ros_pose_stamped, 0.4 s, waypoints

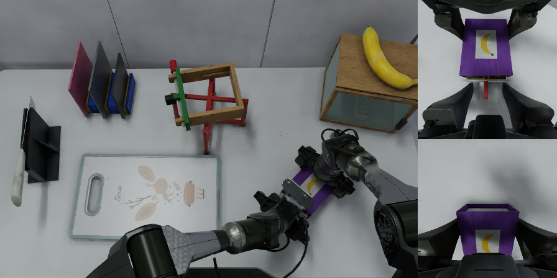R 338 -254 28, 7 -4 -100, -69 -73 -1, 90. L 250 -173 28, 38 -37 -84, -70 -71 0, 59. Camera 5 4 999, 41 2 -91, 2 -100 -2
right_pose: {position: {x: 0.3378, y: -0.2537, z: 0.0277}, orientation: {x: 0.929, y: -0.369, z: 0.039, w: 0.008}}
right_gripper: {position: 0.0902}
left_pose: {position: {x: 0.2496, y: -0.1732, z: 0.0279}, orientation: {x: 0.889, y: -0.363, z: 0.259, w: 0.105}}
left_gripper: {position: 0.0587}

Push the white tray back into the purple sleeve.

right_pose: {position: {x: 0.3375, y: -0.2535, z: 0.0277}, orientation: {x: 0.929, y: -0.368, z: 0.038, w: 0.008}}
right_gripper: {position: 0.0800}
left_pose: {position: {x: 0.2551, y: -0.1793, z: 0.0290}, orientation: {x: 0.888, y: -0.362, z: 0.263, w: 0.109}}
left_gripper: {position: 0.0582}
